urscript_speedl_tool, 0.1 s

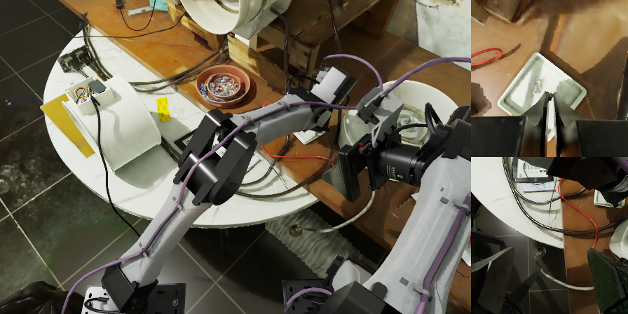R 202 487 319, -58 51 64, 74 0 67, 87. L 214 661 564, 24 68 69, 94 0 -33, 5. Camera 697, 0 83 56, 100 0 0

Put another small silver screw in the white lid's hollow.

speedl(in_tool([0.000, 0.000, 0.000, 0.00, 0.00, 0.00]), a=5) # right
rq_move(0) # right
speedl(in_tool([0.016, 0.002, 0.000, 0.00, 0.06, -0.01]), a=5) # left
rq_move(255) # left
